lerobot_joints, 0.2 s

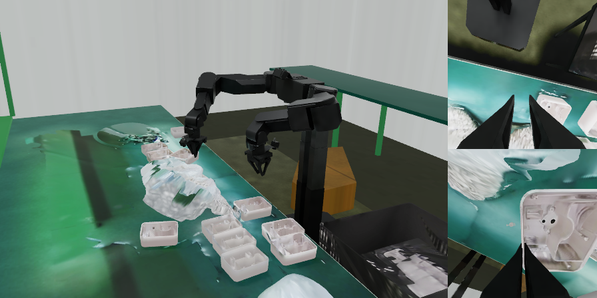R joints -89 15 107 -78 -100 -20 71, 505 -40 83, 0 1 -100, 65 -76 -1, 2. L joints 99 -60 -113 117 -53 -67 57, 331 306 110, -17 -4 -99, -27 96 0, 25. Camera 998 1680 765, -33 -88 -34, -94 35 0
{"right_j1.pos": -88.6, "right_j2.pos": 15.1, "right_j3.pos": 107.3, "right_j4.pos": -77.7, "right_j5.pos": -99.9, "right_j6.pos": -20.0, "right_j7.pos": 70.8, "right_grip.pos": 2, "left_j1.pos": 98.9, "left_j2.pos": -59.9, "left_j3.pos": -112.8, "left_j4.pos": 117.1, "left_j5.pos": -52.6, "left_j6.pos": -67.1, "left_j7.pos": 57.4, "left_grip.pos": 25}

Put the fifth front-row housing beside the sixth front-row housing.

{"right_j1.pos": -87.2, "right_j2.pos": 13.0, "right_j3.pos": 107.3, "right_j4.pos": -69.9, "right_j5.pos": -101.8, "right_j6.pos": -24.5, "right_j7.pos": 70.6, "right_grip.pos": 0, "left_j1.pos": 98.9, "left_j2.pos": -59.9, "left_j3.pos": -112.8, "left_j4.pos": 117.1, "left_j5.pos": -52.6, "left_j6.pos": -67.1, "left_j7.pos": 57.4, "left_grip.pos": 26}
